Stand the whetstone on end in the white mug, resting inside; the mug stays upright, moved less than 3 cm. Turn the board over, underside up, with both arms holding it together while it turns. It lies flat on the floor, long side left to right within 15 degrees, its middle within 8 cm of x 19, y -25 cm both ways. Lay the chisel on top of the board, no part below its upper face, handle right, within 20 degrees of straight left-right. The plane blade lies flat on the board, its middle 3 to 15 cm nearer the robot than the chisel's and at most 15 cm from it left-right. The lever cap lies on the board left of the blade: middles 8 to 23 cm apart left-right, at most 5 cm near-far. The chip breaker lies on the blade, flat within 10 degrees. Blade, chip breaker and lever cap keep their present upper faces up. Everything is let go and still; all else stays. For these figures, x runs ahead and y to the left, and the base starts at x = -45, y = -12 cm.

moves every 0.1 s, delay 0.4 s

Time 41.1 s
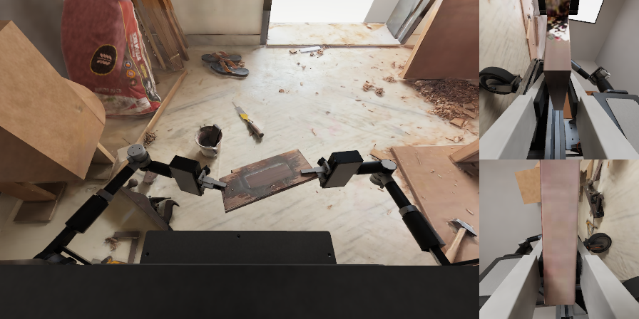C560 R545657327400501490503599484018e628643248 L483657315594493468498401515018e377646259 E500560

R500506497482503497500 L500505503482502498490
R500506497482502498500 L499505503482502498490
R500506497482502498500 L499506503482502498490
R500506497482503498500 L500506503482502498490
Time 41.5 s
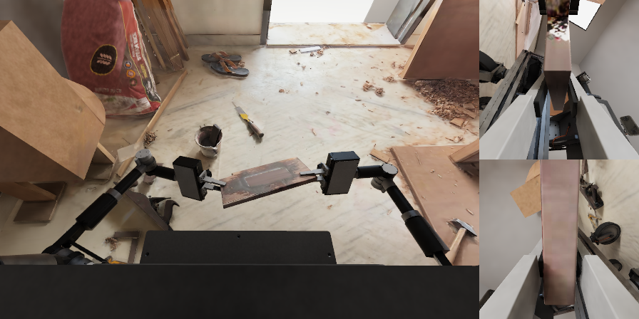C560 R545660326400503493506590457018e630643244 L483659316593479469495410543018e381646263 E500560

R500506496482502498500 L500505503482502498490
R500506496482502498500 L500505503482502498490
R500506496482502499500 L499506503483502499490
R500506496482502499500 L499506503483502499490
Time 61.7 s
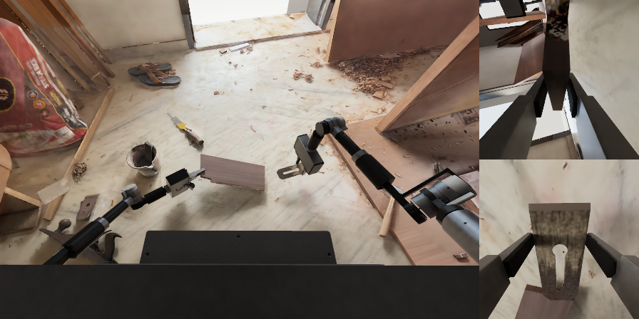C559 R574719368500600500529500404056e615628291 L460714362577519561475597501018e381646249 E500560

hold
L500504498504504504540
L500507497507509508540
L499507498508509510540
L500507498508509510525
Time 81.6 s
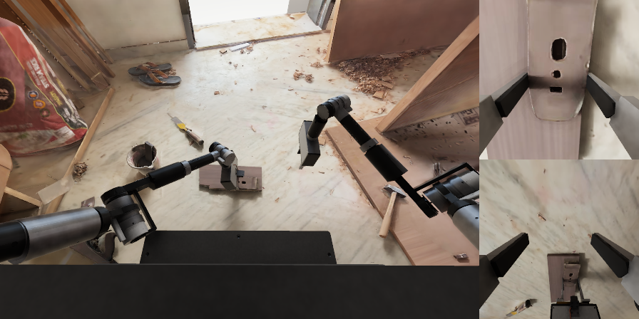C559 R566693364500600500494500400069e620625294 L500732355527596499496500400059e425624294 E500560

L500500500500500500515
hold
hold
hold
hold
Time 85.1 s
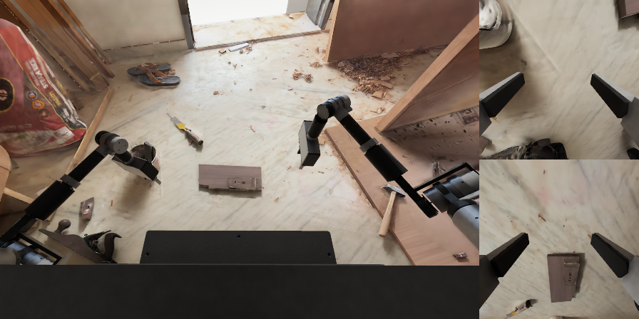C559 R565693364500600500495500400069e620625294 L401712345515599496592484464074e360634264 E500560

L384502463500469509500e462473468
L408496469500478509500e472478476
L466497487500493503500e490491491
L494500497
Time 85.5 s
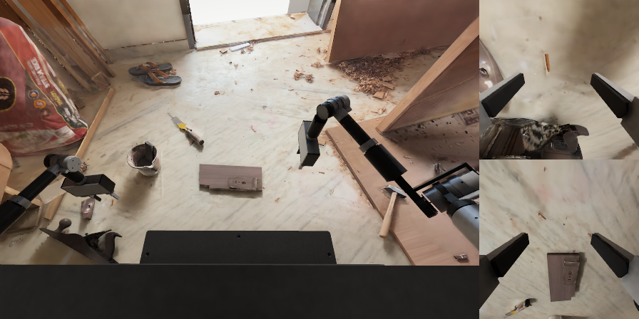C559 R565693364500600500495500400069e620625294 L352724330509599494599492514074e342627248 E500560

hold
hold
hold
L503500503e502501504
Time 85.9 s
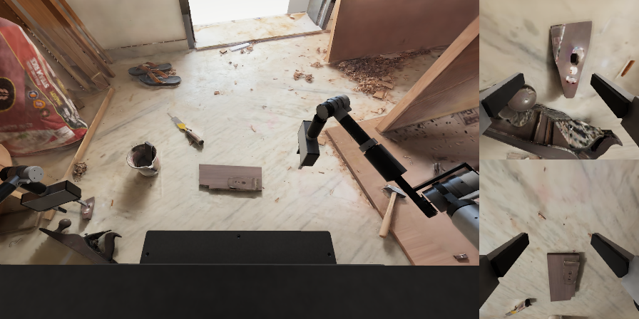C559 R565693364500600500495500400069e620625294 L322724320502600495592500538074e333620240 E500560

L509500510500499500500e505504509
L510500511500498500500e505504510
L506500506e502502505
L502501501
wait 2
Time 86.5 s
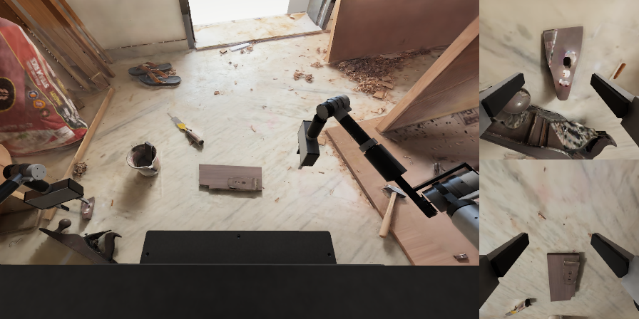C559 R565693364500600500495500400069e620625294 L325724323502600496592499539074e334621241 E500560

hold
L499513500e505504505
L499537501e514511513
L502541499e515512515
L503519498e508505508
L501503500
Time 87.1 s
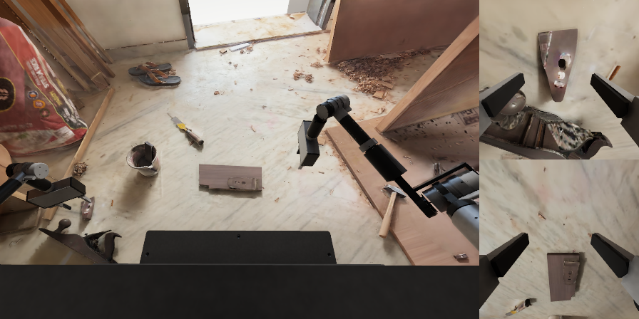C559 R565693364500600500495500400069e620625294 L326725324502600496592499539074e335622243 E500560

hold
hold
hold
hold
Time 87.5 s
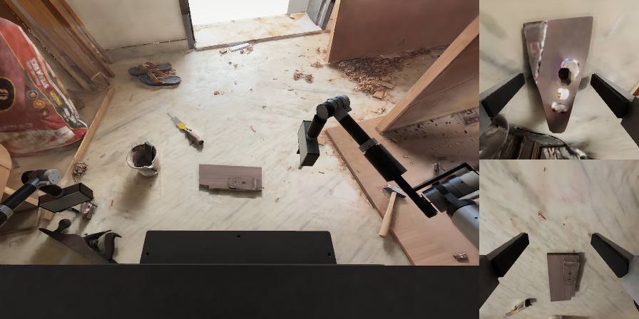C559 R565693364500600500495500400069e620625294 L326737323503600496592499540074e339625246 E500560

L500500500500500500460
L500500500500500500460
L500500500500500500484
L500500500500500500484
L500500500500500500484
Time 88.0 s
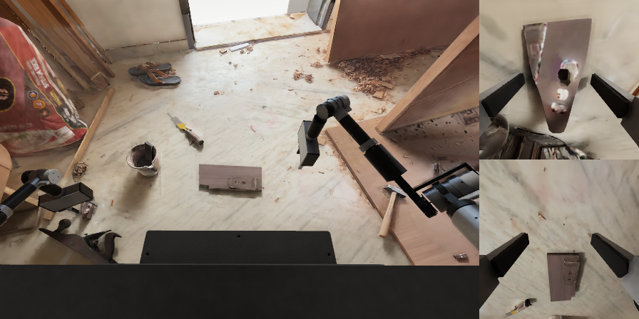C559 R565693364500600500495500400069e620625294 L326736323502600496592499540062e339625246 E500560

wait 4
L511479499500505500490
L522458499500511500490
L529457499500515500490
L531461497500517501490
L534463498500517500490
L535465498500518500490
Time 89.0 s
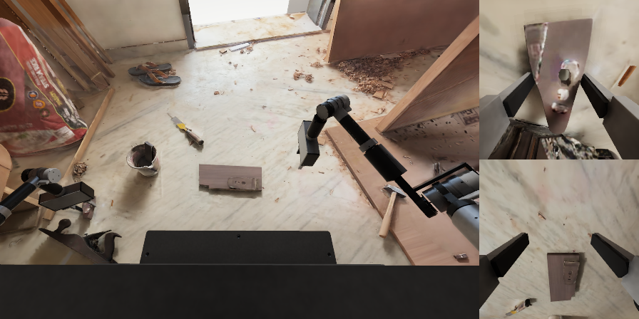C559 R565693364500600500495500400069e620625294 L331730323503600495594499534051e337624244 E500560

L535467498500518500490
L534469498500517500490
L532470499501516500490
L532471499501516500490
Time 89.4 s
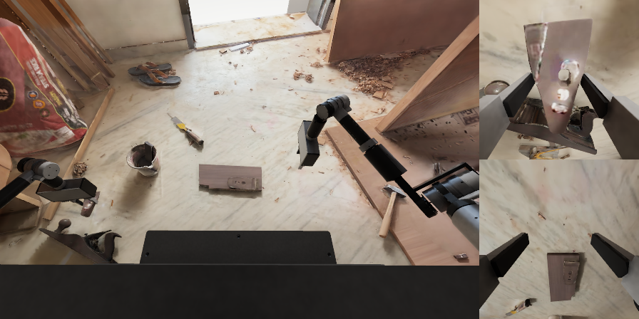C559 R565693364500600500495500400069e620625294 L344713322501600495600499510051e332620240 E500560

L529475499500515500490
L525479500500513500490
L513489501500506500490
L503498501
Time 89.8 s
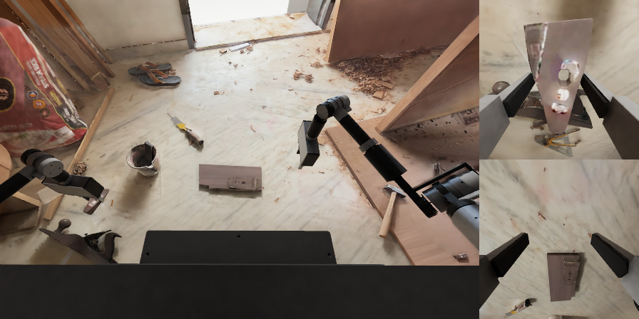C559 R565693364500600500495500400069e620625294 L359699321500600495599499484051e329617242 E500560

hold
hold
hold
B505498494
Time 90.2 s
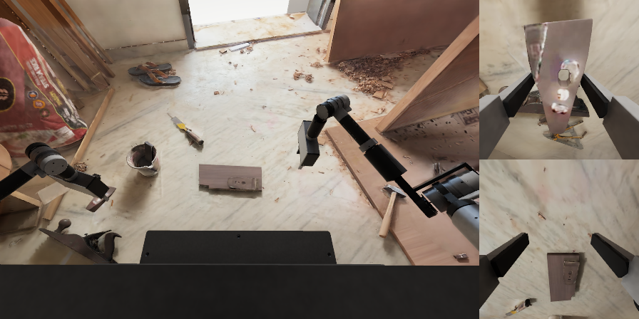C559 R565693364500600500495500400069e620625294 L367692321499600495595499470051e329615245 E500560

B509496488
B514494484
B516492481
B517492480
B517492480
B517492480
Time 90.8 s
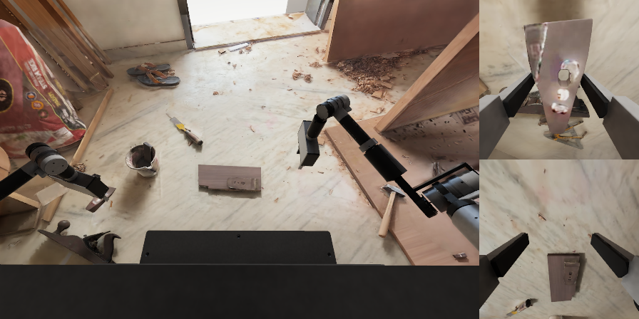C559 R566693364500600500494500400069e621625294 L368693322499600494595499469051e329615246 E500560

B517492479
B517491480
B517491479
B517491479
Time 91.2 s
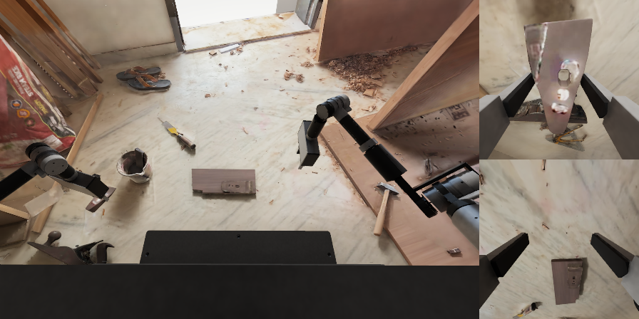C559 R567693363500600500494500400069e622624292 L369692321499600494595499469051e331615246 E500560

B517492480
B517492480
B517492480
B517492480
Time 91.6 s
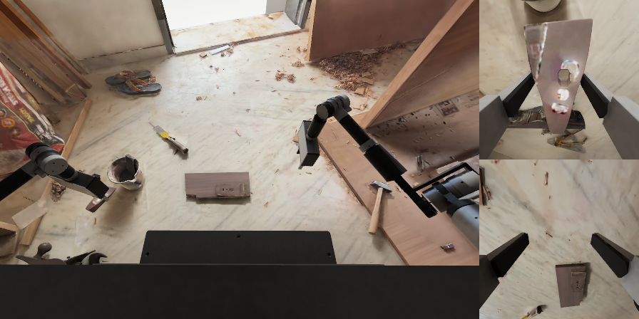C559 R565693366500600500495500400069e620625296 L367693323499600494595499469051e328615248 E500560

B517492479
B517492479
B517492479
B517491479
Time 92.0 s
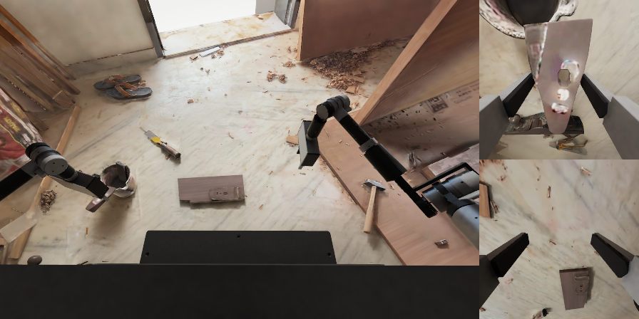C559 R565693363500600500496500400069e621625294 L368693318499600494596499471051e331616242 E500560

B517491480
B517491480
B517492480
B517492480
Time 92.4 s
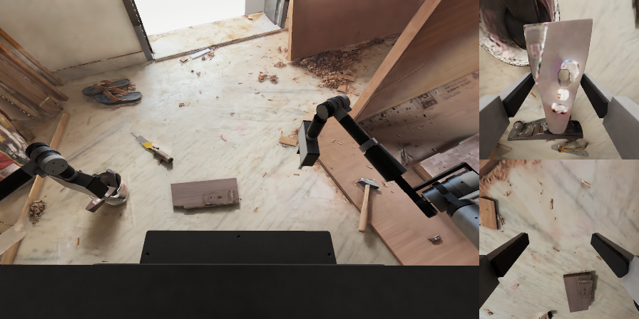C559 R566691364500600500495500400069e622623294 L369691320499600494595499470051e331614244 E500560

B517492479
B517492479
B513494485
B509496491
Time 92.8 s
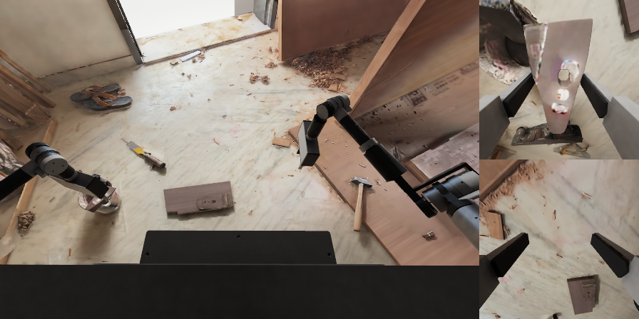C559 R570693363500600500494500400069e624624293 L371692322499600494595499469051e332615247 E500560

B505498495
hold
hold
hold
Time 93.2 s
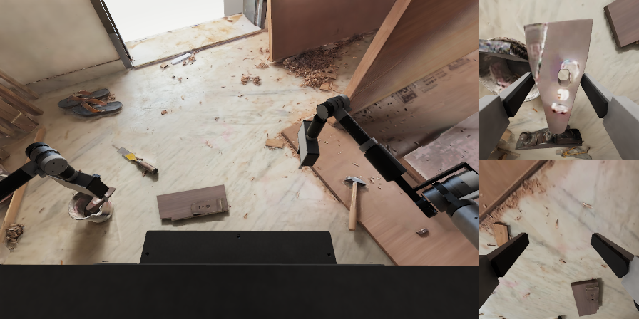C559 R565693363500600500494500400069e619624292 L367692321499600494595499469051e328615245 E500560

hold
L505506499500503500490e503504500
L519521497499511499490e512514504
L539538495497521499490e525525509
L558550494497529499490e537534514
L576552494498536498490e546537516
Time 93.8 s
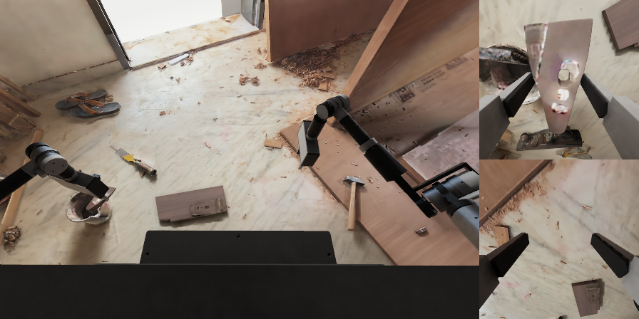C559 R564693364500600500494500400069e619625293 L366693323498600495595500468051e328617248 E500560

L586548493499540498490e552535518
L590539495501541498490e554531518
L584527497502537499490e550524517
L568517498502529499490e541516515
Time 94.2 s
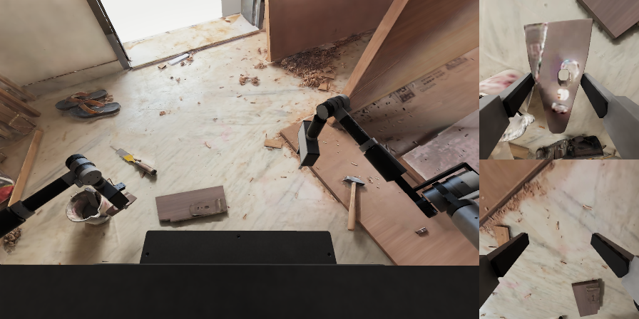C559 R564693364500600500494500400069e619625293 L384710321496600493577498436051e339626252 E500560

L543508500502518499490e525509509
L516502500501507500490e510503503
L503500500
hold
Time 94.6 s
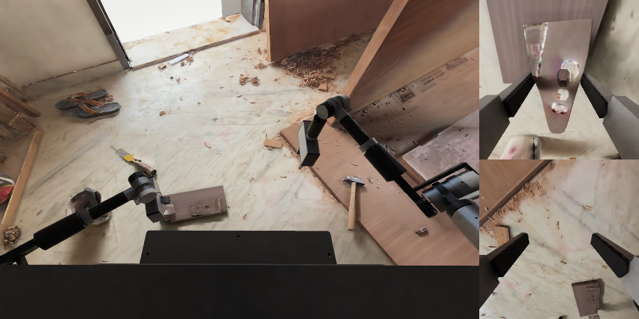C559 R564693364500600500494500400069e619625293 L419725319495600497529498404051e360638258 E500560

hold
hold
L500505501e501500500
L499515504500502500490e503501502
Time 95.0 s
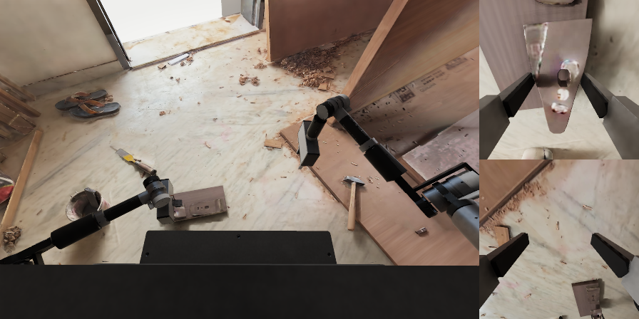C559 R564693364500600500494500400069e619625293 L427726318495600499518499402051e365640260 E500560

L498516504e503500502
L498508502e501500501
hold
hold
hold
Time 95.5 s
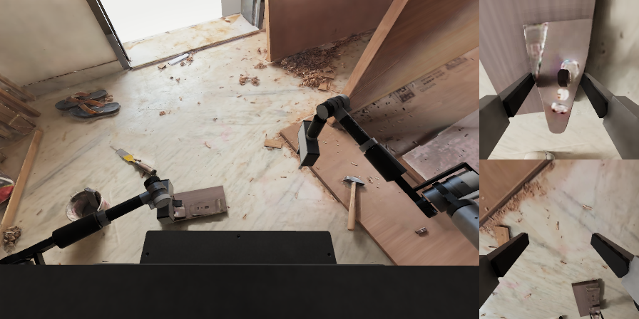C559 R564693364500600500494500400069e619625293 L426730319495600499516500401051e366640260 E500560

hold
L500500500500500500516
L500500500500500500516
hold
hold
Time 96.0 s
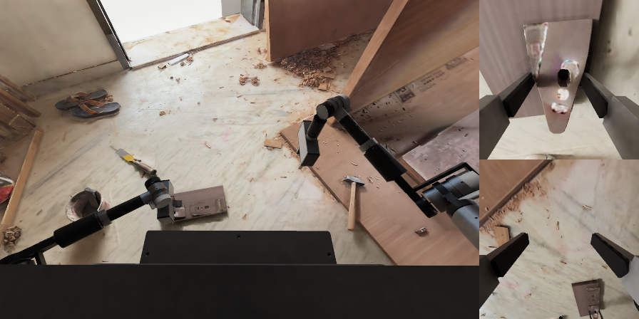C559 R564693364500600500494500400069e619625293 L426731320494600499516500401051e366640261 E500560

hold
hold
hold
hold
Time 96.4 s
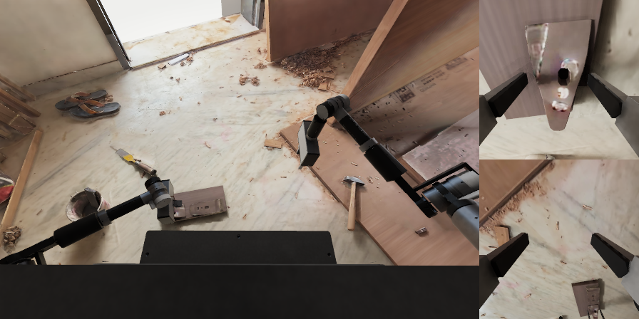C559 R564693364500600500494500400069e619625293 L426731320495600499516500401067e365640261 E500560

L497477503500505500500
L493455507500509501500
L489454513501513501500
L486461516501517501500e486489512
L488470514501514501500e492493507
L491479511501510501500
L495490506500506501500
L499498502
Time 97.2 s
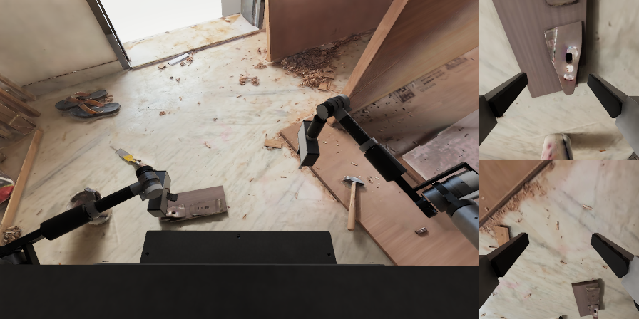C559 R564693364500600500494500400069e619625293 L423715324494600500499500400067e361636265 E500560

hold
hold
hold
L499502502e499500500
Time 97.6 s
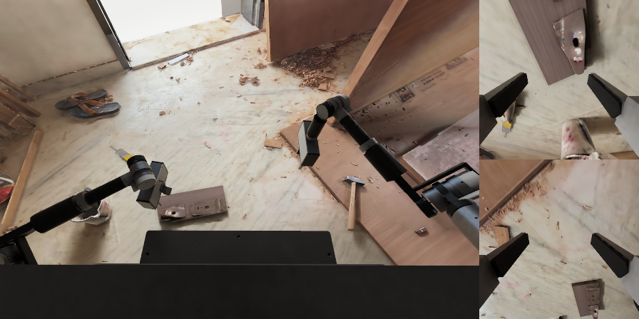C559 R564693364500600500494500400069e619625293 L420707328493600502486501401067e358634269 E500560

L496507508500503500500e499498504
L491514516499507501500e499495510
L486519524498509501500e500493515
L480521531498511501500e499490518
L474523536499512501500e499488521
L468522540499512501500e498486523
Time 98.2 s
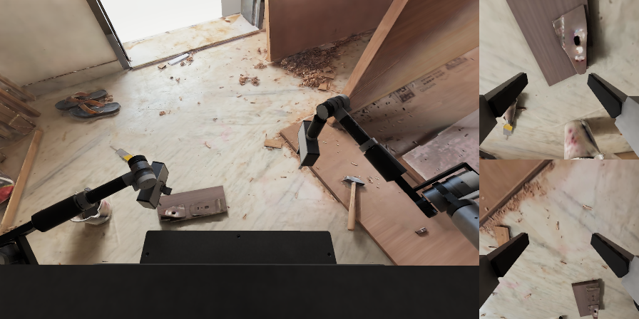C559 R564693364500600500494500400069e619625293 L419709330493600501482500402067e358633270 E500560

L463520543499512501500e499485524
L458518545500511501500e499484524
L455513545501510501500e499483523
L453509543502509501500e498483521
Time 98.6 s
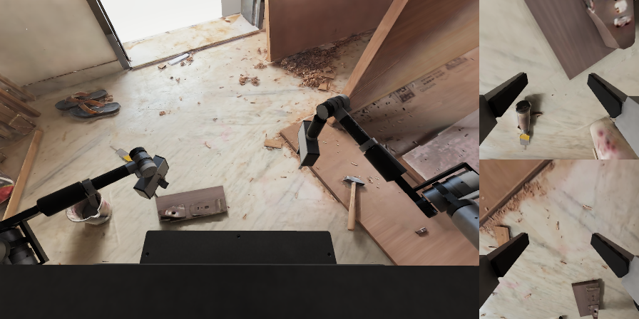C559 R564693364500600500494500400069e619625293 L410720344492600500464497407067e358628278 E500560

L454505539502508501500e498483519
L458501534502506501500e499485516
L464499528503505501500e499487513
L473498521503504501500e498490509
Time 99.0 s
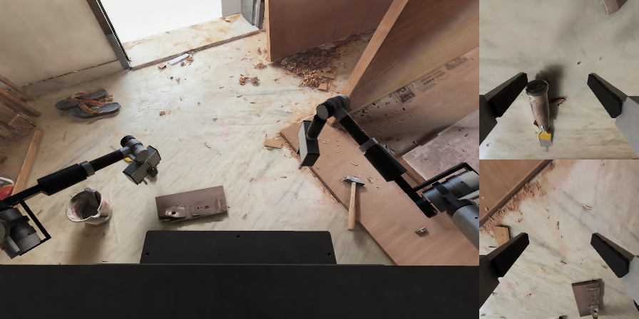C559 R564693364500600500494500400069e619625293 L393727363491600502448497415067e358622288 E500560

L483499511e500494506
L493500503e500498502
hold
hold
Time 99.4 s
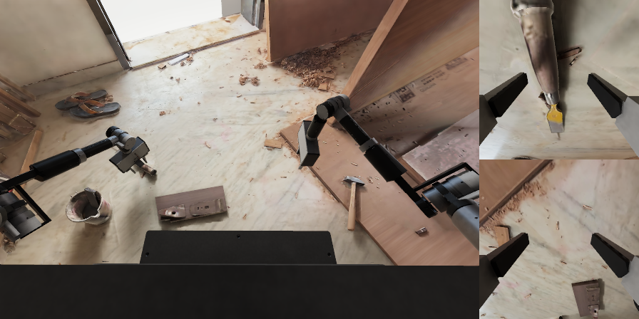C559 R564693364500600500494500400069e619625293 L376728377491599507440500420067e358616295 E500560

hold
hold
L499500506500497500500e506499505
L499500514500490500500e518497514
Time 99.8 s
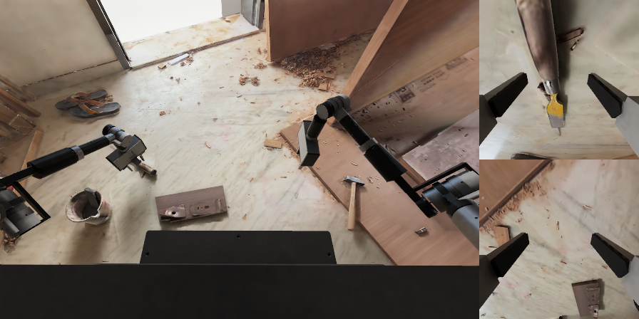C559 R564693364500600500494500400069e619625293 L373728378490599508439500420067e358614296 E500560

L500499515500489500500e519497515
L502499508500495499500e510498508
L502500502
hold
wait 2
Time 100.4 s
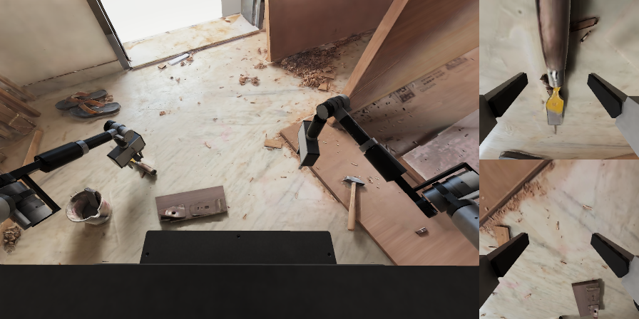C559 R564693364500600500494500400069e619625293 L372728383489599506448500414067e363613300 E500560

L500506501e505501502
L500519501e517503506
L500526500e525504509
L502521498e521503508
L502508499e509501503
hold
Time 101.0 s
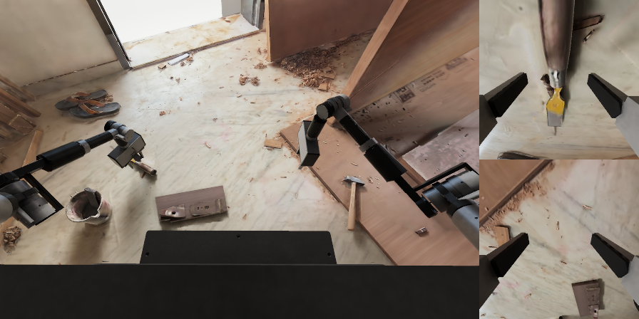C559 R564693364500600500494500400069e619625293 L371730383489599506449500414067e365613301 E500560

hold
hold
hold
L500500500500500500460
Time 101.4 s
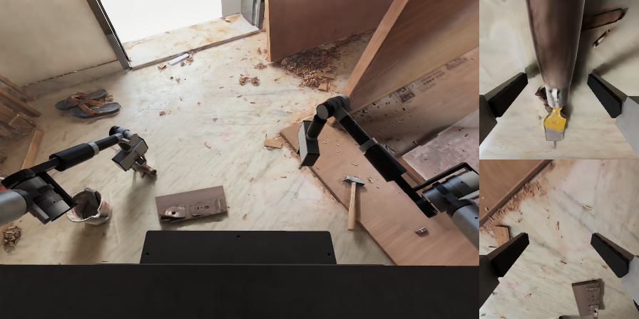C559 R564693364500600500494500400069e619625293 L372737383490599506449500414067e371614303 E500560

L500501500500500500460
L500501500500500500473
L500500500500500500483
L500500500500500500487
L500500500500500500487
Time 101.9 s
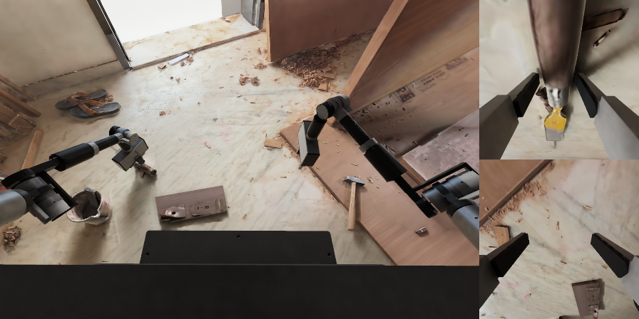C559 R564693364500600500494500400069e619625293 L372737383490599506449500414035e371614303 E500560

L500500500500500500487
hold
hold
hold
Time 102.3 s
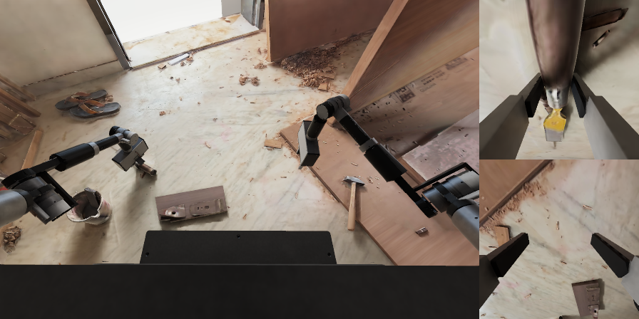C559 R564693364500600500494500400069e619625293 L372737383490599506449500414028e370614303 E500560

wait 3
L508478496500496500490
L516456492500493500490
L523456488501490500490
L528461484500485501490
L535466482500484500490
L537470482501484499490
L524481489500490499490e503508494
L510493496500496500490e505507496
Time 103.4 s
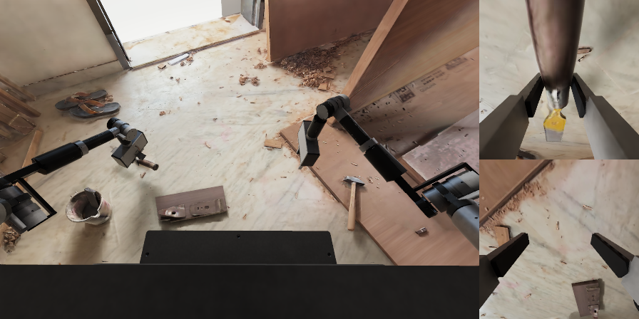C559 R564693364500600500494500400069e619625293 L380721379489599504463500407028e360615297 E500560

L505498499
hold
hold
hold
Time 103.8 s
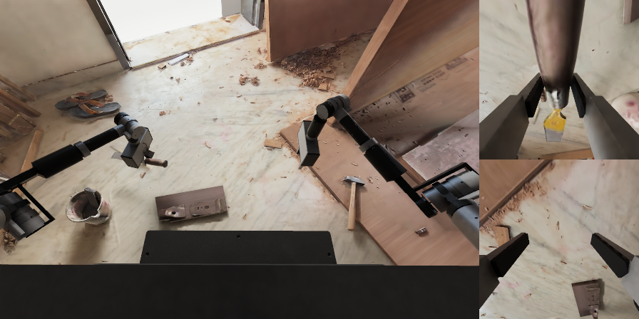C559 R564693364500600500494500400069e619625293 L392710372488599502481500402028e359617294 E500560

L506504496e504503499
L525513488499497500490e516512497
L549524476498493500490e532523494
L568530466499490500490e543530490
L583530458499488500490e552532485
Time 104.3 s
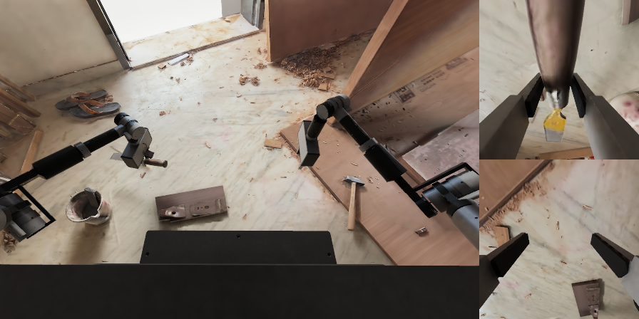C559 R564693364500600500494500400069e619625293 L393710372488599502482500402028e361618294 E500560

L586525455499488500490e557530482
L585518456500488499490e556526479
L576511460501489499490e550520479
L560506469501491498490e539514483
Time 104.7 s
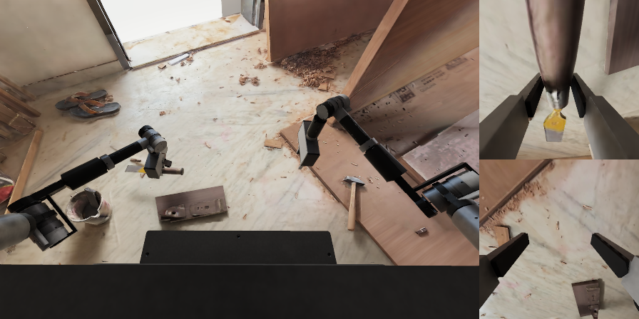C559 R564693364500600500494500400069e619625293 L414720361487599500496499400028e374627290 E500560

L537502481500495498490e524508489
L514500492e509503496
L503500498
hold
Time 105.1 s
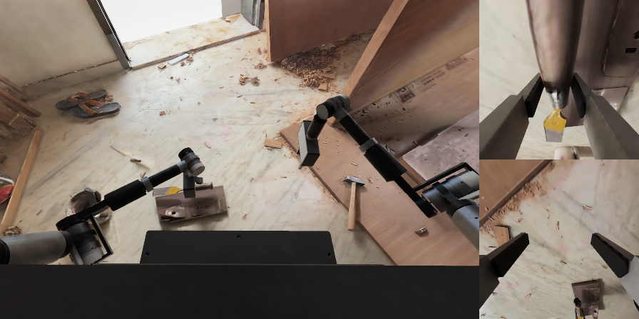C559 R564693364500600500494500400069e619625293 L447727343487599498514500401028e394637282 E500560

hold
hold
L499505500e501500500
L497515500e502500500
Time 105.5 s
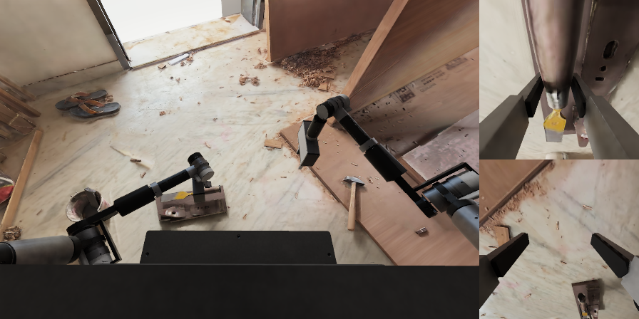C559 R564693364500600500494500400069e619625293 L454727340489599498517499401028e400639280 E500560

L497517500e502500500
L498508500e502500500
hold
hold
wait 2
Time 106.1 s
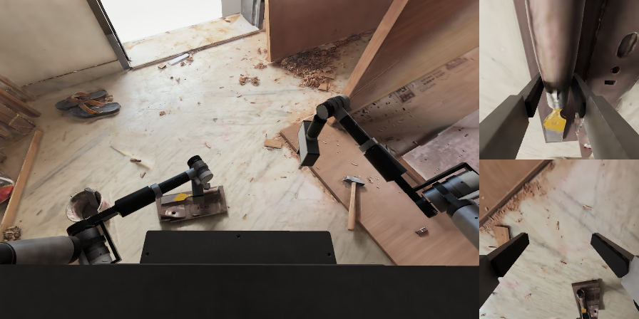C559 R564693364500600500494500400069e619625293 L452732339488599497517499402028e400639279 E500560

L500500500500501500517
L500500500500501500517
L500500500500500500505
hold
hold
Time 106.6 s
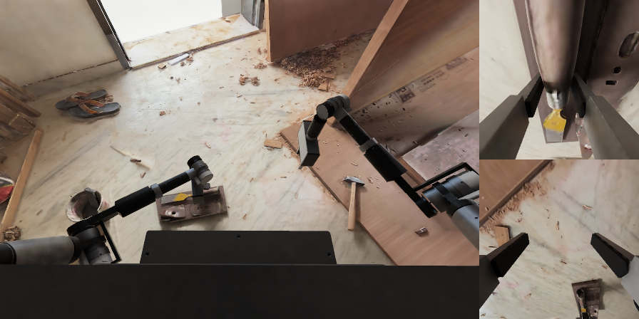C559 R564693364500600500494500400069e619625293 L452732340488599497517499401033e400639279 E500560

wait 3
L498477501
L495454502
L490449505
L483451507
L484463508
